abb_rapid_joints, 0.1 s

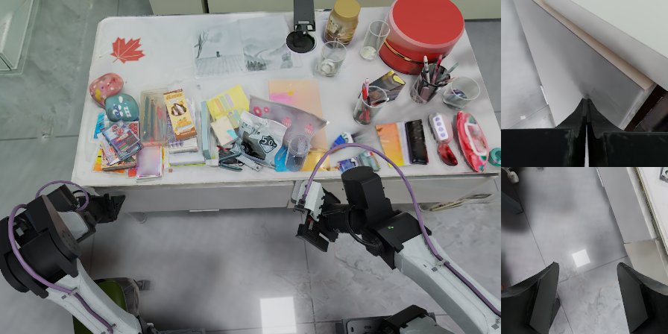R joints 21 72 40 -19 -34 -35, 246 -79 573, 27 71 -65, 93 -36 -1, 64. L joints 33 131 55 18 22 -63, 395 409 377, 62 -5 -78, 79 1 62, 0. Camera 56 51 1362, 39 -2 -92, -6 -100 0
T_ROB_R: MoveAbsJ [21.2,72.2,39.9,-19.5,-34.3,-34.8], vmax, fine, tool0;
T_ROB_R: g_MoveTo 63.7;
T_ROB_L: MoveAbsJ [33.3,131.1,54.8,18.5,22.3,-62.5], vmax, fine, tool0;
T_ROB_L: g_MoveTo 0.0;

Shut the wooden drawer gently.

T_ROB_R: g_MoveTo 64.4;
T_ROB_L: MoveAbsJ [35.5,127.5,49.8,22.0,23.5,-60.6], vmax, fine, tool0;
T_ROB_L: g_MoveTo 20.0;
